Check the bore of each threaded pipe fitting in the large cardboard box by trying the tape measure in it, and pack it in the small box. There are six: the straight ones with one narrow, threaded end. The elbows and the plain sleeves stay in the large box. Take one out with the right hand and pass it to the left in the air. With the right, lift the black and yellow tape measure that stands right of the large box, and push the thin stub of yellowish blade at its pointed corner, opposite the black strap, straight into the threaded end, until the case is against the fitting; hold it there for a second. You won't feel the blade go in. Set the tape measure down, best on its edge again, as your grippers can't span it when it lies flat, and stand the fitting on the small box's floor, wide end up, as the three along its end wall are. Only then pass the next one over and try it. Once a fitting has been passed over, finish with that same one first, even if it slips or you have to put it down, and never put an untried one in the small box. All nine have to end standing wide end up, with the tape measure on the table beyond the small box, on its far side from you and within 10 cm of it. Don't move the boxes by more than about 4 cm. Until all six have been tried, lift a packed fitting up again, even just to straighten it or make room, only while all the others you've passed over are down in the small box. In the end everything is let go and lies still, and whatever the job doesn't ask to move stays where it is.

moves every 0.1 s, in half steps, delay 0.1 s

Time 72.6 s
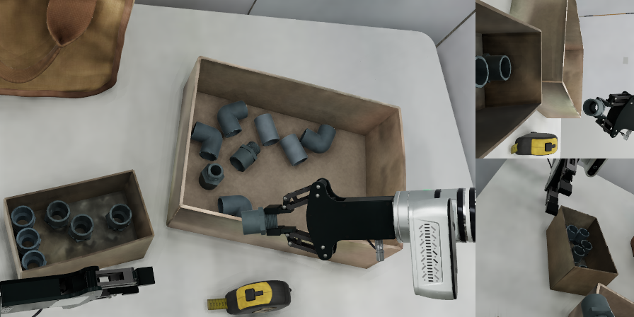C561 R559680311420559509476454585019e641632254 L525677292595521523521402503039e461634230

R409500427493500564490
R411498429494498560490
R432492450496498546490
R452490467496500532490
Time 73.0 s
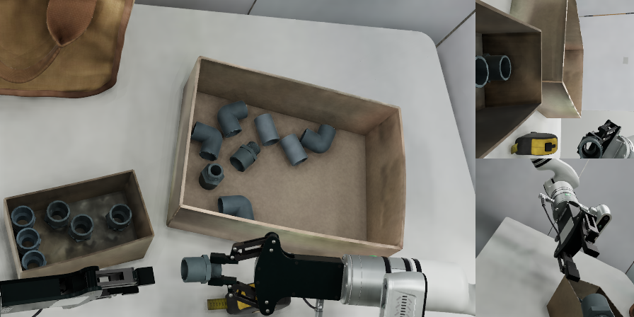C561 R543683296403522506494450587019e628641244 L525677292595521523521402503039e461634230

R475488491500500516490
R490492497
R497492506
R500496502
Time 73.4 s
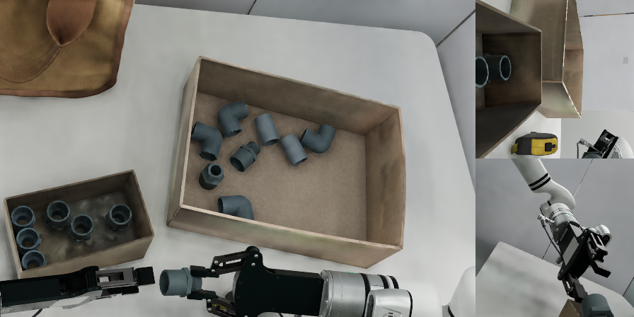C561 R539682293401513506499451587019e623642245 L525677292595521523521402503039e461634230

R500494502
R500494502
hold
hold
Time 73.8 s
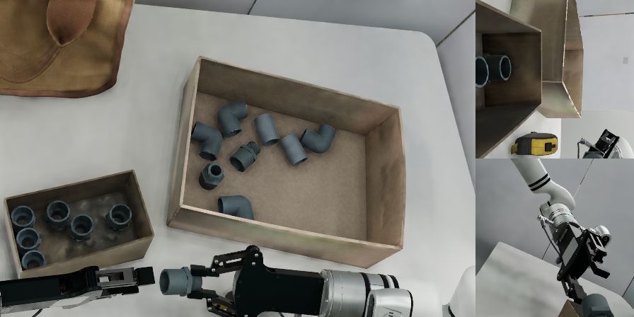C561 R538681294401512506499451587019e623642245 L525677292595521523521402503039e462634230

hold
L508502501
L516504504500502498500
L527508506
L537508509501504496500
L538508505
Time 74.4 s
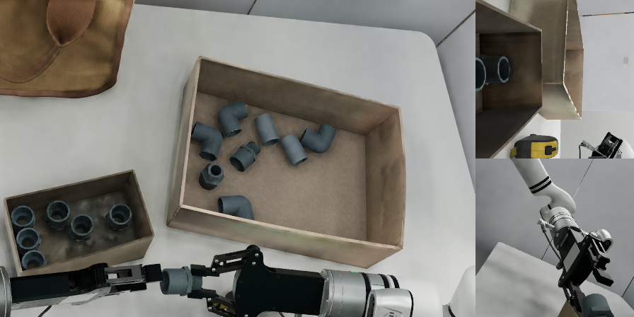C561 R538681294401512506499451587019e624642245 L528678293595520522520402502039e463634232

Re514496504 L536506503
Re516494504 L526504500
R504504503 L518502498
L508502499498502500462
